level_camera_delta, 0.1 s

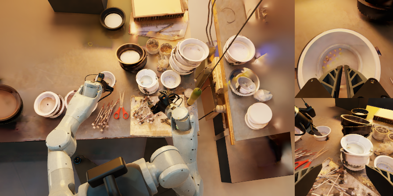R 38 1211 392, -50 60 63, 78 0 63, 80. L -256 1353 525, 16 85 51, 96 0 -29, 4. Camera 1377, 0 95 31, 100 0 0

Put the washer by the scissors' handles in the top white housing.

L501500500500500500515
